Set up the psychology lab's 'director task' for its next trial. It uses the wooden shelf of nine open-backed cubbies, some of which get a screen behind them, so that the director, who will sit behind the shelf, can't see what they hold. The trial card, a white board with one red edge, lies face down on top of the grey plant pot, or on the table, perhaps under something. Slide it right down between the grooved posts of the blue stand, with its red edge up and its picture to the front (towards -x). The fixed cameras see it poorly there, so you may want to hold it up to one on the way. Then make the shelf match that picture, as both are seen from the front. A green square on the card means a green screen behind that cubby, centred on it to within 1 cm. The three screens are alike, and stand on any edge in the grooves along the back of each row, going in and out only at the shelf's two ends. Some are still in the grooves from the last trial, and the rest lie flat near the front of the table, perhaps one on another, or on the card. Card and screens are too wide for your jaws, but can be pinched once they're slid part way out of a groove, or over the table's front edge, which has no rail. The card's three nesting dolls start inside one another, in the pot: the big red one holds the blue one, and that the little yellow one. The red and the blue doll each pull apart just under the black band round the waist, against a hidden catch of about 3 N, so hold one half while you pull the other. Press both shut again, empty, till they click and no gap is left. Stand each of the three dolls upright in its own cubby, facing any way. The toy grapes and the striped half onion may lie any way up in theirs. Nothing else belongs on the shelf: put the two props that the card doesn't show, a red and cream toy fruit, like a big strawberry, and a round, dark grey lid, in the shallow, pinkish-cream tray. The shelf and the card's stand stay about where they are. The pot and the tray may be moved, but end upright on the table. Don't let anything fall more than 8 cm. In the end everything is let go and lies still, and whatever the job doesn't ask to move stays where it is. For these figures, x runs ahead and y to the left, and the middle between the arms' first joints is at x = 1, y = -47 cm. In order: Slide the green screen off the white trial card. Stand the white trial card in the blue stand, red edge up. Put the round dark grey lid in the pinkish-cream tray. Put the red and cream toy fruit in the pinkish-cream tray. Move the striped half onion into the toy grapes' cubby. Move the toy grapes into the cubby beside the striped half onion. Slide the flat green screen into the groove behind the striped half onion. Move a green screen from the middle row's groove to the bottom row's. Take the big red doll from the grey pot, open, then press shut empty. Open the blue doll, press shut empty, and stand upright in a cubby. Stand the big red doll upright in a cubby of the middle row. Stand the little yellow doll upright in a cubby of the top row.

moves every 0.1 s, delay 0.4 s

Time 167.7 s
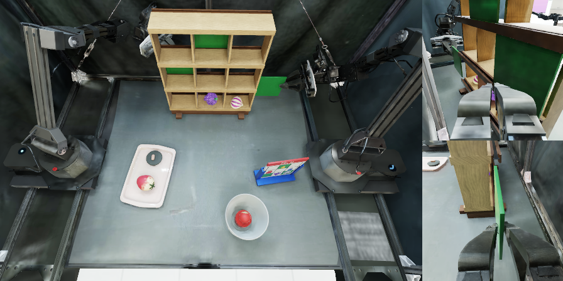C563 R569654394404526499499500600005 L474631403584512446554504584000

L511491497501505497500
L510491499501504498500
L510491498501505498500
L510491497501505498500
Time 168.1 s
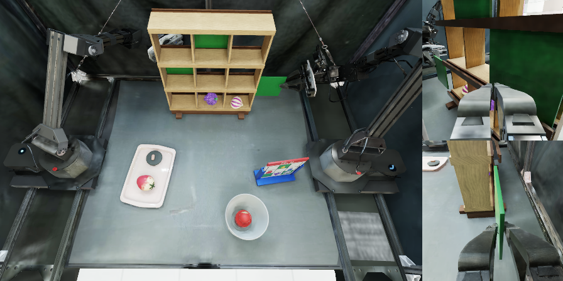C563 R569654394404526499499500600005 L480634399573501432568502573000

L510490496502504497500
L509490497502504497500
L508491497502504498500
L507491498501504498500
